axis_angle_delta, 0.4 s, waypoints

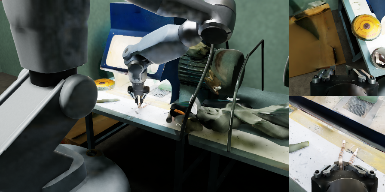R 371 -75 11, 42 27 -86, 54 -84 0, 10. L 302 427 153, 36 -9 -93, -26 -97 0, 28. Camera -551 -756 516, 76 54 -38, 58 -82 0

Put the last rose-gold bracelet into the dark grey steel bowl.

right position: -0.4 -0.3 1.1; rotation: -0.79 0.60 -0.09 0.3; gripper: 0.0
left position: 0.0 0.0 0.0; gripper: 2.8
